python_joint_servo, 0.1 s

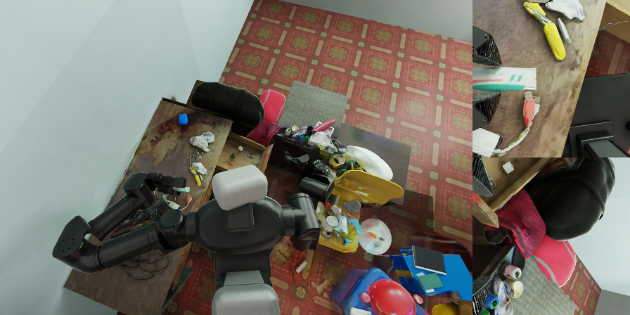R joints 19 -8 -27 -153 17 70 59, 381 -332 122, 78 23 -58, 29 -96 1, 92. L joints 114 68 90 -151 9 28 -58, 201 320 69, -3 -22 -97, -99 12 0, 31. Camera 4 3 1162, 31 -1 -95, -7 -100 -1
right.servo_j([0.325, -0.140, -0.472, -2.664, 0.301, 1.215, 1.034])
right.gripper.move(0.092)
left.servo_j([1.989, 1.183, 1.577, -2.628, 0.159, 0.489, -1.005])
left.gripper.move(0.031)

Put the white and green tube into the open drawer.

left.servo_j([1.978, 1.232, 1.590, -2.633, 0.169, 0.537, -1.015])
left.gripper.move(0.000)
